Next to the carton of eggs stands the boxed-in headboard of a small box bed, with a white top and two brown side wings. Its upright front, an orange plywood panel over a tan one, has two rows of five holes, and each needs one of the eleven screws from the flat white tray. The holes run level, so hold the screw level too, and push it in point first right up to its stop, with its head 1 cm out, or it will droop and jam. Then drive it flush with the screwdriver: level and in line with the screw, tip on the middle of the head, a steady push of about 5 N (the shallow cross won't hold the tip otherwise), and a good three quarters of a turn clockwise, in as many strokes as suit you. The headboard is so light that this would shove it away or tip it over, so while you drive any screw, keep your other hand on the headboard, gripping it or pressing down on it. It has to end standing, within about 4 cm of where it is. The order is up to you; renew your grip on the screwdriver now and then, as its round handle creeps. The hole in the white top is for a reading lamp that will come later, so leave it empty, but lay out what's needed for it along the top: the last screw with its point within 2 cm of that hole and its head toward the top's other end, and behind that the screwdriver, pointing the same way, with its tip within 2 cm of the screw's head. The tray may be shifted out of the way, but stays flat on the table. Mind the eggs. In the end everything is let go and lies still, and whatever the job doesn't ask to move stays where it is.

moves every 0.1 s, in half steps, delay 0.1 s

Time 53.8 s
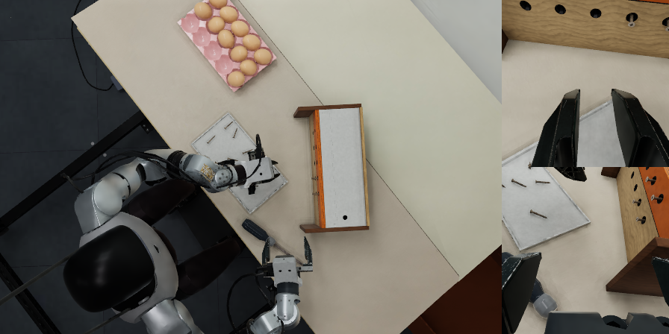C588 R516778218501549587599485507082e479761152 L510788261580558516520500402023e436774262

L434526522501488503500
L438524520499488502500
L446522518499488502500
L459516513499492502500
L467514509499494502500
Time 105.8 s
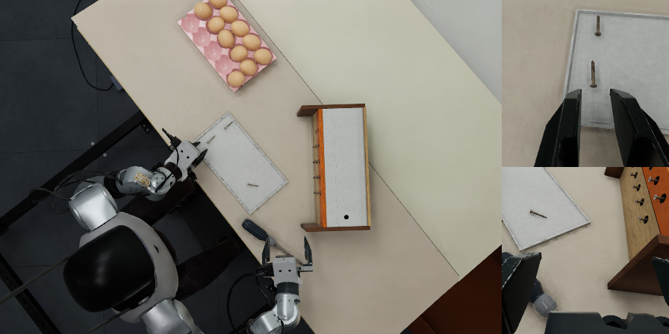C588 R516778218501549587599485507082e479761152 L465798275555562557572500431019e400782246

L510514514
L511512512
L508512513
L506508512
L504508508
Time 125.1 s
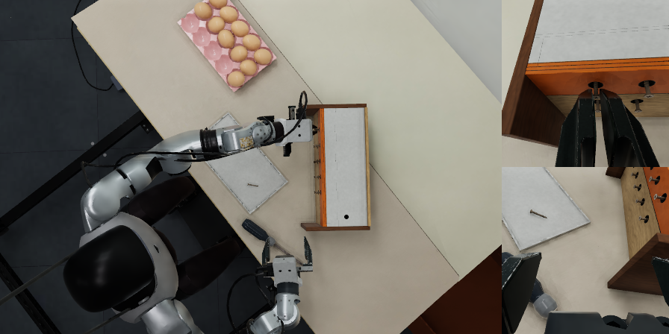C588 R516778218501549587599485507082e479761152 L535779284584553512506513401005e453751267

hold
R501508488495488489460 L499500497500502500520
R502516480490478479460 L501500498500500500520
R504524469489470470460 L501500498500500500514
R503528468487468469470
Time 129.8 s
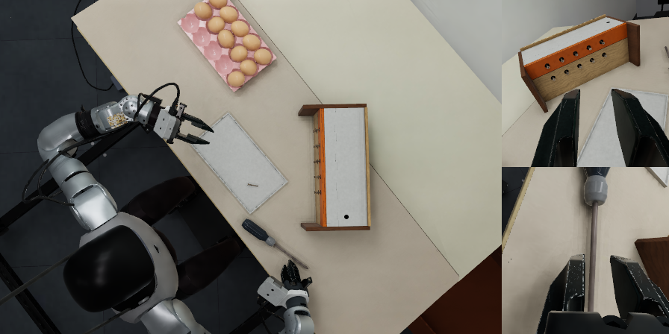C588 R518795201488573568550446567019e484758154 L473757276593514465463525411023e389754274

R493520517
R493520514
R494518515
R493518517
R495512511
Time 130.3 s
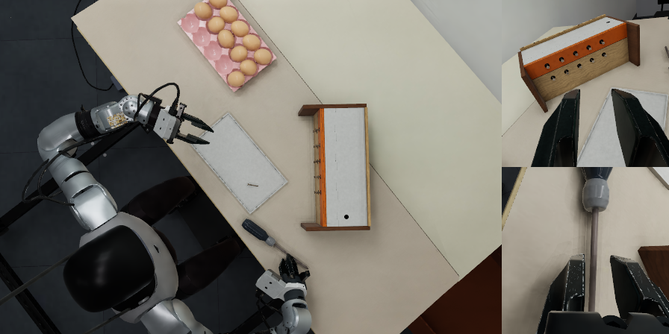C588 R517799205488572568550445567019e484760156 L473757276593515465463525411023e389754274

R496512509
R495512511
R496512509
R495514507
R496514509
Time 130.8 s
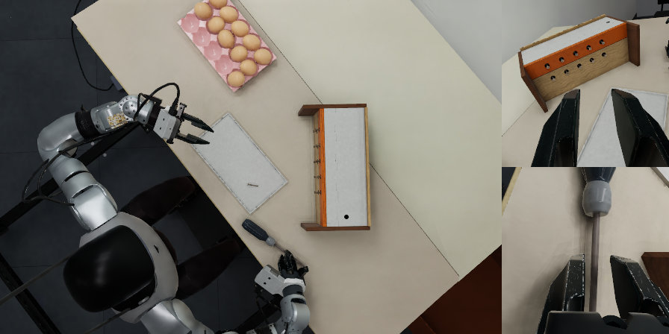C588 R516801207488572568550445567019e484762157 L473757276593515465463525411023e389754274

R497512508
R497508505
R496506502
R496504502
R496504502
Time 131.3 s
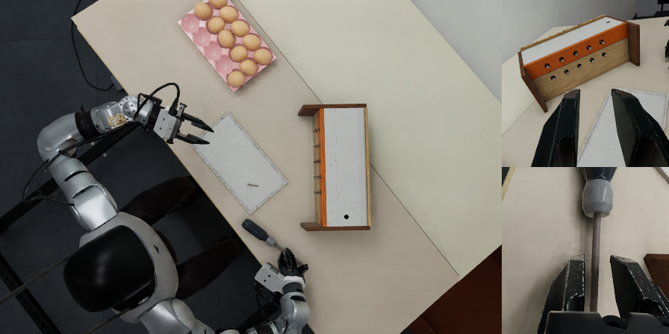C588 R516802208488573568550445567019e484762158 L473757276593515465463525411023e389754274

R496504502
R497504501
hold
hold
hold
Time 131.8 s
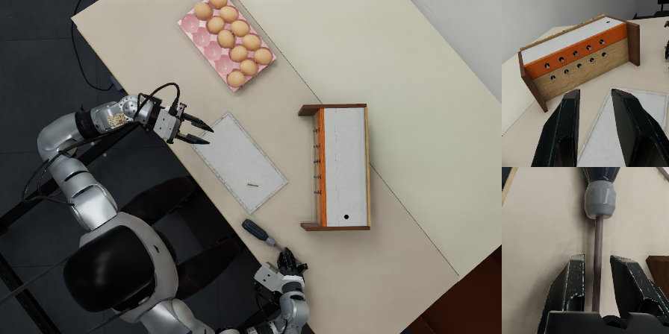C588 R516802208488573567550446568019e484762158 L473757276593515465463525411023e389754274

hold
R500500500500498500481 L501502498500500500518
R500500500500498500481 L500502500500500500518
R496476499500500500495 L500500500500500500510
R491452499
R493424503 L506500499506504495500
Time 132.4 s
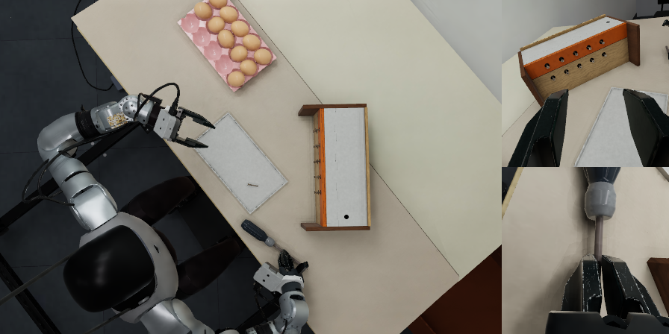C588 R515801207487574566550447569006e483762157 L473757276593515465463525411041e389754274

R502406508507500497500 L508498498512510489500
R502406508 L511496498519514484500
R498412523506502499496 L509498497519516484500
R497416539508504498496 L511500495519516484500
R497422547507506497496 L511500495519516484500
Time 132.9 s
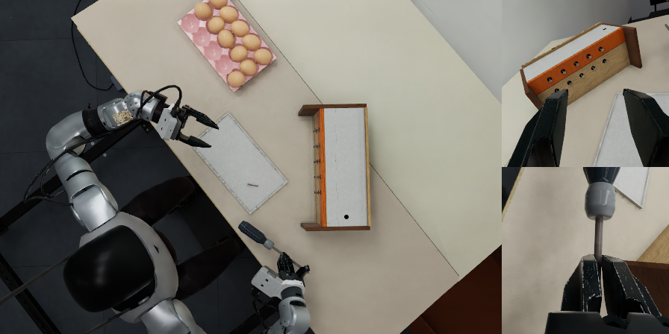C588 R514784209487573567549446569006e484756152 L475756276591510459459537417041e393757275

R496432555508506496496e522472503 L511500495519516484500
R494442564508508496496e525478513 L509500497519516484500
R490450571507508497496 L509500497519516484500
R493468546506506499496 L507502497512510489500
R495472545504506498496 L508500496512510489500
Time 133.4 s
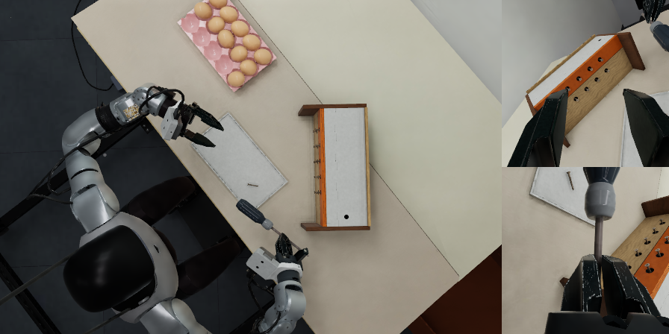C588 R513771222492571570550441564006e489752155 L478755276586504450456553428041e400761276

R497466554505506496496 L509498494516514487500
R495456570508508496496 L511496495519516484500
R498474542504508498496 L508500496512510489500
R499474543502508497496 L508502496512510489500
R499468550503508495496 L509498494515514486500
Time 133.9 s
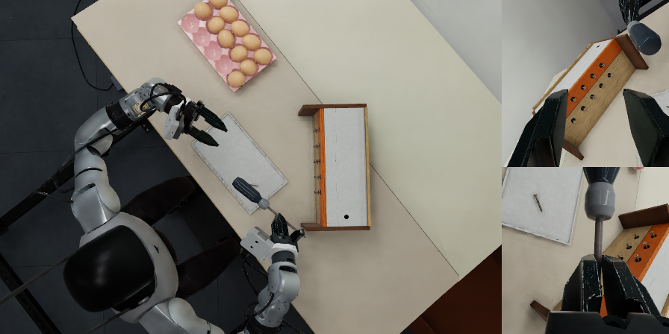C588 R510764234495568573551439561006e494751162 L479754275582502443455564438041e406764277

R499460558507508493496 L509496494516514484500
R502474543503508495496 L506500495514512490500
R505478535503508495496 L506500495513510492500
R504478532503506495496 L506498495511510491500
R503480527502506497496 L506500495508510491500
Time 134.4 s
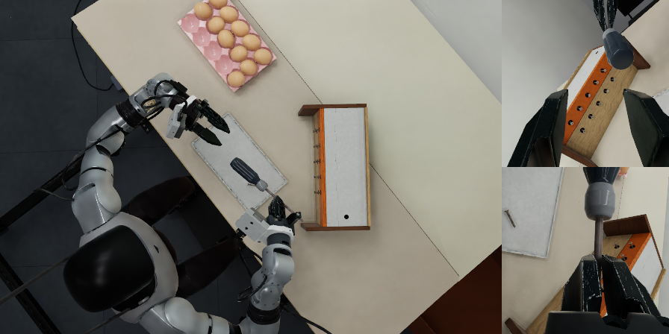C588 R509758244499566575551436558006e498749170 L481754275578501437457574448041e412764278

R504480522504504498496 L506500495507508493500
R506484519504504498496 L506498495507508493500
R507484517505504496496 L505496493507508493500
R509482516503506495496 L505496493505506493500e509488508
R509482516503506495496 L505496493505506493500e506486509
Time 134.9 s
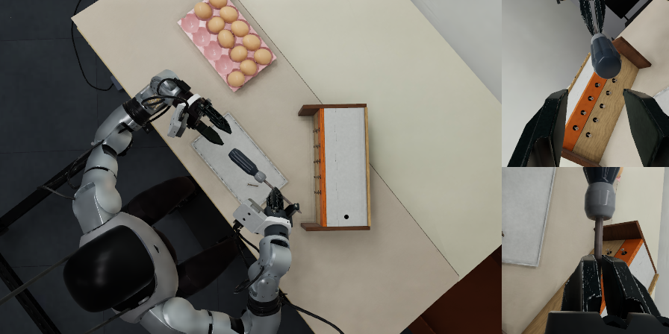C588 R508756248500566575551435557006e499748175 L482754275575501434458578454041e416764278

R506482516503504495496 L505494493505506493500
R506486512 L505494493502506494500
R510488507 L502494494
R509488504 L502494494
R509488504 L502494494
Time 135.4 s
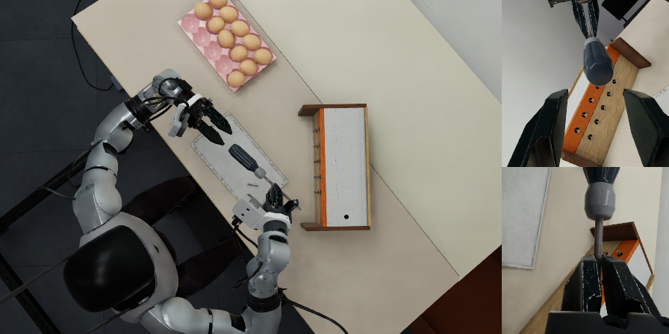C588 R508755250501566575551435556006e500748177 L482754275574501432459580456041e417763279

R508488503 L503494495
R508488503 L503496495
R508488503
R505490503
R503494502
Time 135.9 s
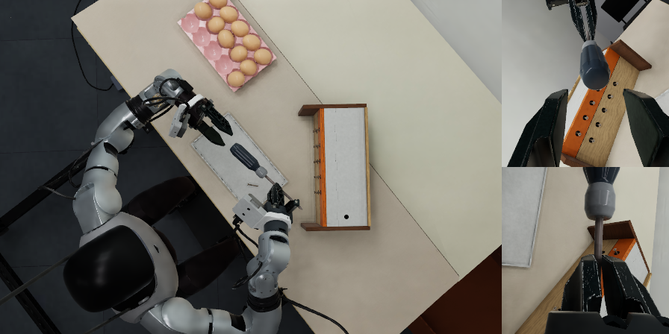C588 R509754250503565576551434555006e500747177 L483754274573501431459580457041e417763279

hold
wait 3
L515498486
L528496473498498499500
L543500459
L546502459
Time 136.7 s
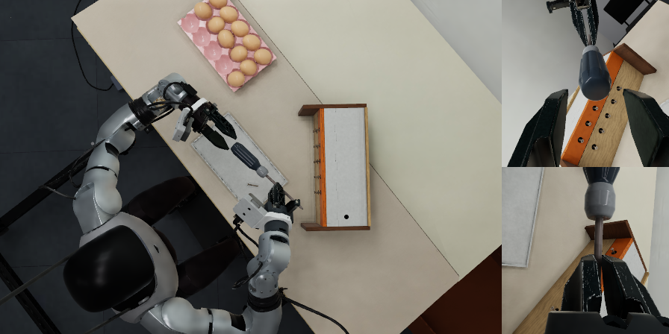C588 R509754251503565576551433555006e500747177 L486753271573498432460580456041e418763278

L536504469
L530504474
L526504477
L526504477
L521504483
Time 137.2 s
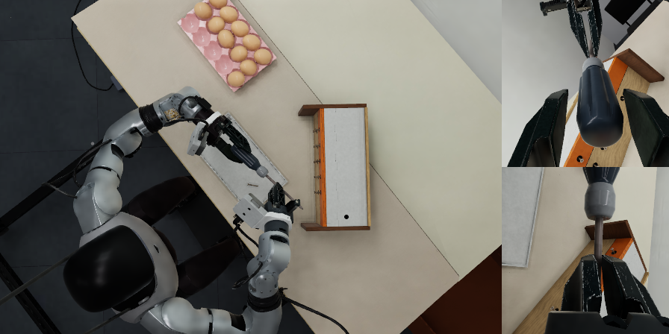C588 R509754251503565576551433555006e500747177 L493753264573499432460580456041e422765277

L516504487
L512502489
L512502489
L514502487
L515502489
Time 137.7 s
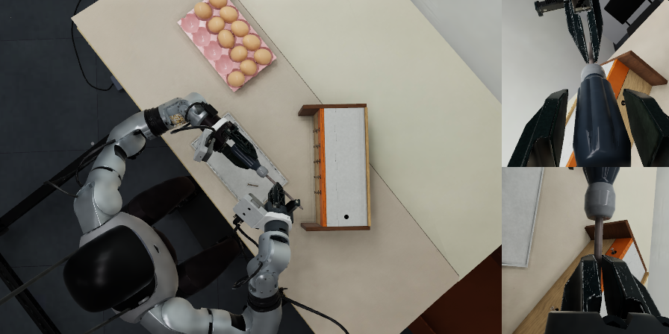C588 R509754251503565576551433555006e500747177 L496753261573499432460580456041e424765277

L511502491
L508502496
L504502498
hold
hold
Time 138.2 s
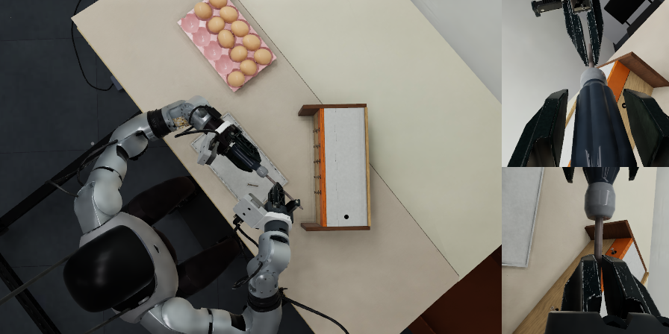C588 R509754251503565576551433555006e500747177 L498753260573499432460580456041e425765276

hold
L500500500500500500460
L500500500500500500460
L500500500500500500473
L500500500500500500475
L500500500500500500475
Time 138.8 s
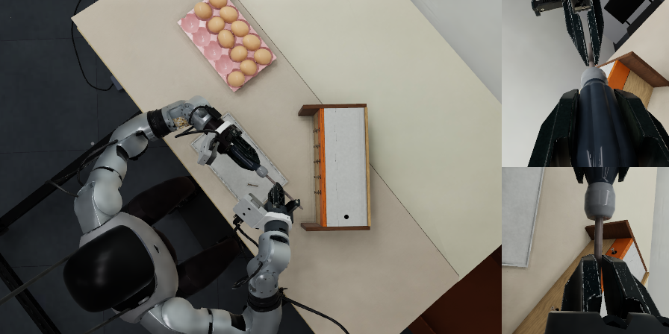C588 R509754251503565576551433555006e500747177 L498753260573499432460580456026e425765276

L500500500500500500475
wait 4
R500500500502500501514
R500500500502500501514
R491488489499500502510
R480478479
R496472481502510504500 L498520492500484500490
R517472485507520507500 L498540482501470498490
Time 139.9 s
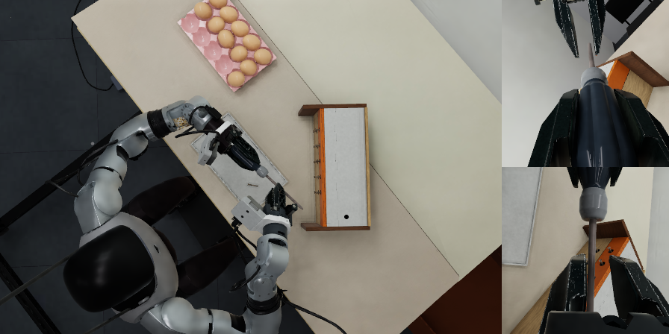C588 R508751249505564577551433553018e500746177 L498754260574499433460580455026e424766275

R547484496509530511500 L499552477503460499490
R564492503511534512500 L500544478505458496490
R573504507511538515500 L500544478505458496490
R578510507513540514500 L499546480505458496490
R574524502513542514500 L500548478507458497490
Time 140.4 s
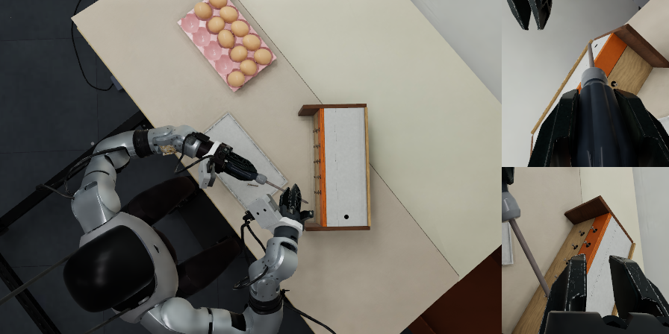C588 R519748249517558579567434534018e500747178 L497766255590501457473579445026e412775268

R570538500514540512500 L499552477506458499490
R567552495511540512500 L497552476506458499490
R565556494512540511500 L495552475506458499490
R543538494507526507500 L498534479506474499490
R539534493505524506500 L497514486506490499490
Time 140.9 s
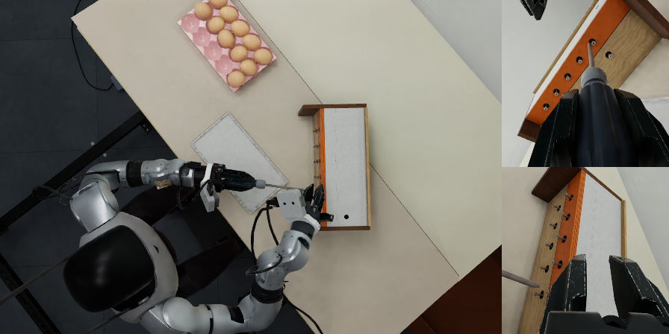C588 R533758250534553578580440506018e498753181 L497778251599501488492581441026e406781255

R538530495507522505500 L498502489
R537536496505522506500 L498502489
R526526494505516503500 L498502489
R515522496502510501500 L498502489
R508524498 L497502493
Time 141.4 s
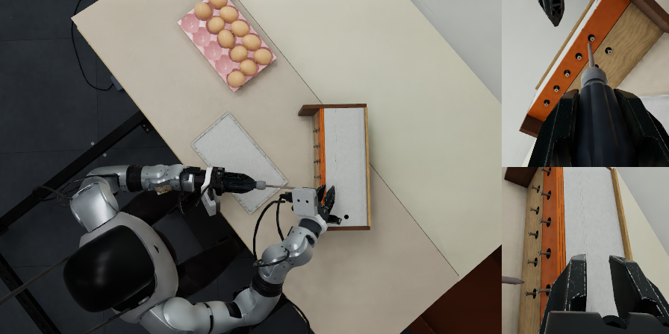C588 R540764249543552574582444491018e496757183 L497778250600501491494582443026e406782253

R504522501500502500500 L498500496
R502520501
R502518501500500500500
R502516501
R502518501500502500500
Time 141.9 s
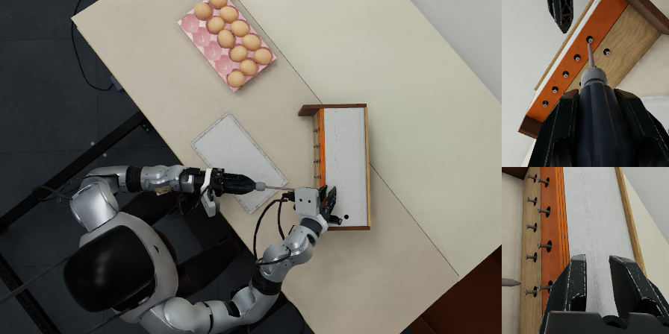C588 R541769249545551573582445488018e495759183 L496778250600501490494582443026e406782252

R500516500
R499510502
hold
hold
R496500502
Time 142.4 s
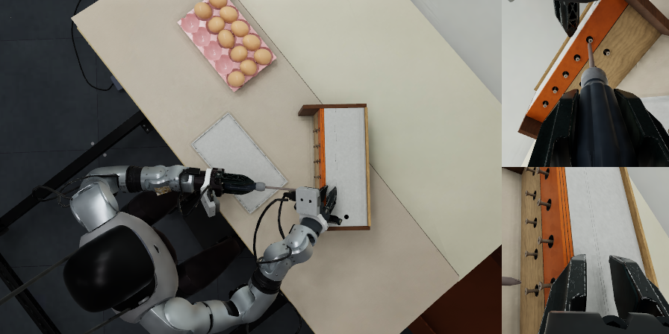C588 R542771249546551572582445487018e494760183 L496778249600501490494582443026e406782252

R496500502
R496500502
R496500502
R496500502
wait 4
Le499490526
Le501478554
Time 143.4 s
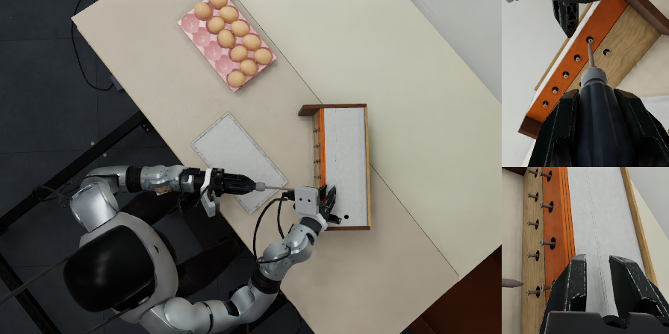C588 R541771249546551573582445487018e494760183 L496778249599501490494582443026e406781254

Le507468571
Le513464570
L498504499e519456571
L498508503e525448573
L497510508501496506490e530442572
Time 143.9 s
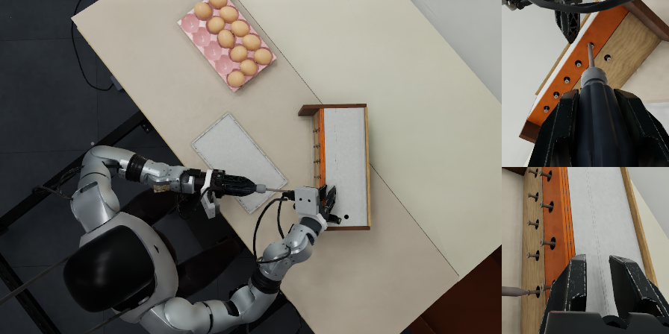C588 R541771249546551573582445487018e494760183 L497777248599499488494582442026e408776265

L496512512501494506490e533440564
L494512515504494505490
L494512515504494505490
L497504518506494502490
L501496516506496499490
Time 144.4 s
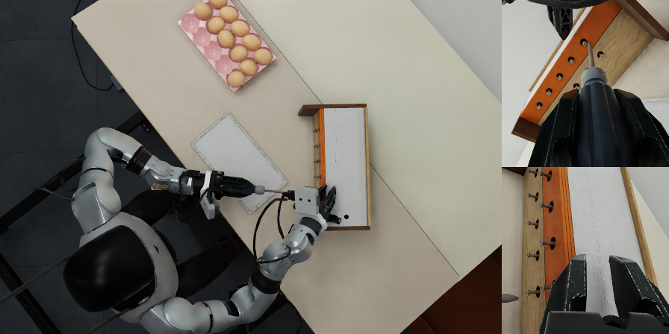C588 R541771249546551573582445487018e494760183 L496779248599502489492581441026e412769274

L502496508
L501498506
hold
hold
hold
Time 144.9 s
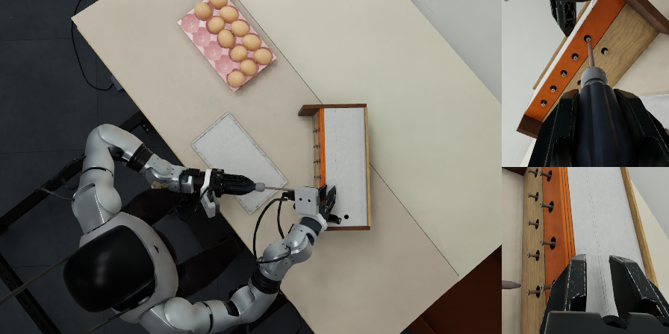C588 R541771249546551573582445487018e494760183 L496779249600502491493582443026e413767275

hold
R500500500500500500482 L507496500488502499490
R500500500500500500482 L514494500477502501490
R500508500500500500495 L513494502435502506490
R500518500 L507496500398502510490
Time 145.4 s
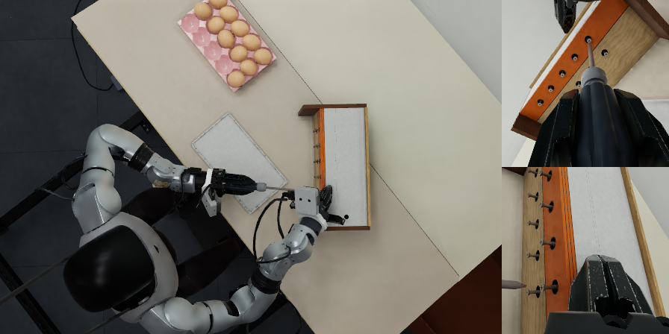C588 R541771249546551573582445487000e494760183 L497779249599502490492576435026e413768275

R502518501 L503498502374502513490
R501516503 L504494505371502510490
R497514501501500503500 L504490505377500509490
R496518499499500504500 L502490504387500509490
R496516499 L502492504412500507490
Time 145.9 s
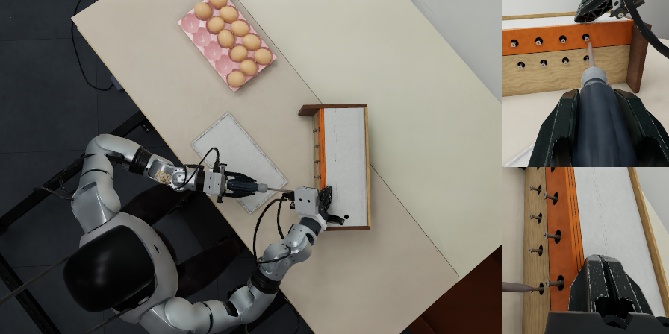C588 R542774249546551573582444487000e493761183 L498779249599503489489497401026e410773270

R494522498497500508500 L501494503421502506490
R491526496496500509500 L502494501421502506490
R489532495495500511500 L501496503413500506490
R491530496495500511500 L501496503442500503490
R491530496495500511500 L499494502426500505490
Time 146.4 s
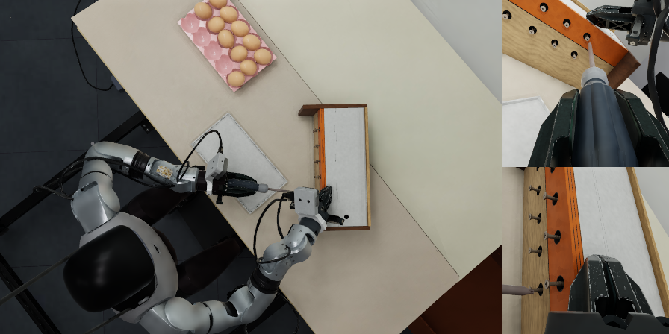C588 R542774249546551573582444487000e493761183 L498779249599502488492439421026e409775266

R491530496495500511500 L500494500402500508490
R491528496495500511500 L498496499421500506490
R491528496495500511500 L499494497461502500490
R491528496495500511500 L499494497490502498490
R491528496495500511500 L501496496
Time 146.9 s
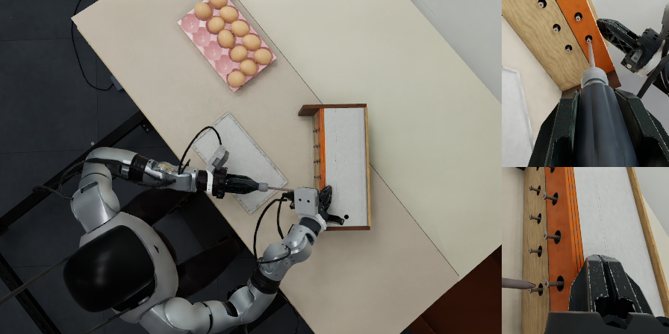C588 R542774249546551573582444487000e493761183 L498779249599502489497410457026e408777264

R491530496493500510500 L501496496
R491530496493500510500 L501496496
R491530496495500511500 L499496497
R491528496495500511500
R491528496495500511500
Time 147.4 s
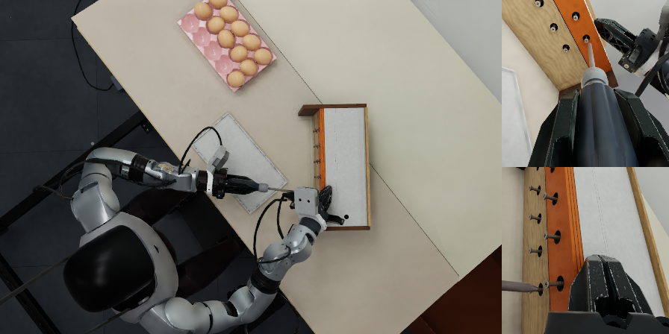C588 R542774249546551573582444487000e493761183 L498778249599501488496410458026e408777264

R491530496496500509500
R491530496496500509500
R491528496495500511500
R491528496493500510500
R491526496494500508500
R491524496494500508500
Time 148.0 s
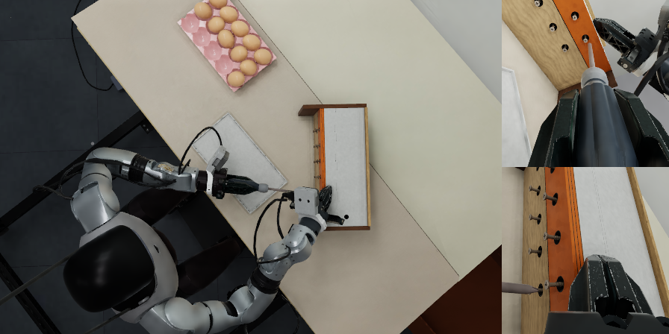C588 R542774249546550573582444487000e493761183 L498778249599500488495409458026e408777263

R491524496496500509500
R492526494496500509500
R492526494496500509500
R492530494494500508500 L503504499500496500490
R492532494494500508500 L506506499500490500490
R492532494494500508500 L504508501502490501490
R491530496496500509500 L501510503503494502490
R491528496495500511500 L502508504
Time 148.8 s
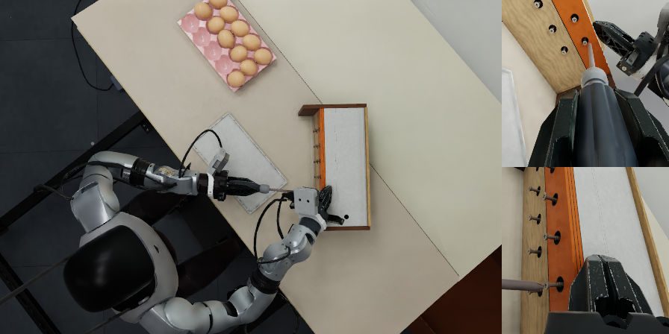C588 R542774249546550573581443487000e493762182 L499778248600499492496409459026e409779262

R491528496495500511500 L506506502
R491528496495500511500 L506504502
R491528496496500509500 L504504501
R491528496495500511500 L503504499
R491528496495500511500
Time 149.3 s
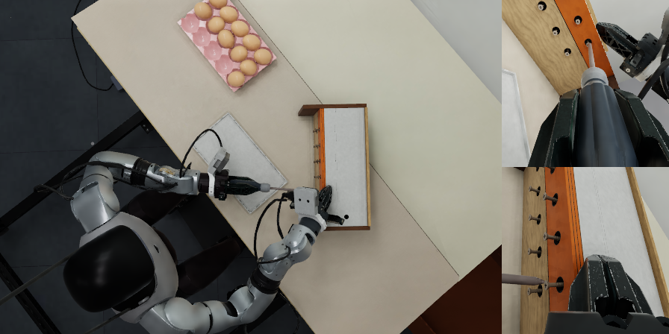C588 R542774249546550573581443487000e493762182 L499779249600500492497409458026e409779262

R491528496493500510500
R491528496493500510500 L503502499
R491528496496500509500 L503502499
R491528496496500509500 L504500501
R491528496496500509500
